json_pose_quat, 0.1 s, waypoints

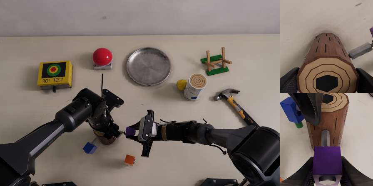R 213 34 90, 14 84 -52, 99 -16 1, 28. L 228 130 115, -1 0 -100, -63 -77 0, 70. Camera 1 1 876, 43 0 -90, -2 -100 0
{"right": {"position": [0.213, 0.034, 0.090], "rotation": [0.316, -0.661, -0.568, -0.374], "gripper": 0.028}, "left": {"position": [0.228, 0.130, 0.115], "rotation": [0.001, 0.942, -0.336, -0.003], "gripper": 0.070}}

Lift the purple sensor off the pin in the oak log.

{"right": {"position": [0.263, 0.008, 0.083], "rotation": [0.291, -0.693, -0.530, -0.391], "gripper": 0.018}, "left": {"rotation": [0.003, 0.941, -0.338, -0.004], "gripper": 0.050}}
